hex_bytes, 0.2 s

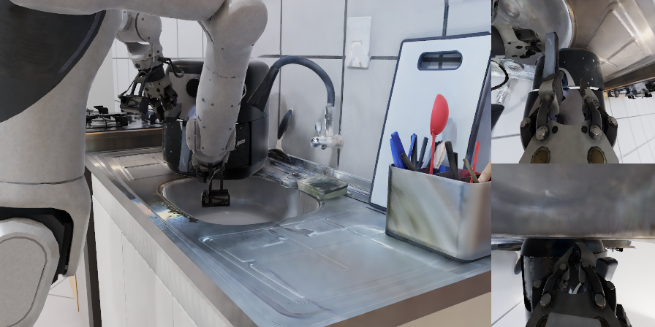R -105 303 1218, -12 59 80, -99 0 -15, 0. L -204 152 1223, 20 92 34, -85 -2 53, 28. Camera 320, 0 22 98, 100 0 0

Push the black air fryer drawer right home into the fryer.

80F8137EC800800800FFF8698409588447D186CDFE
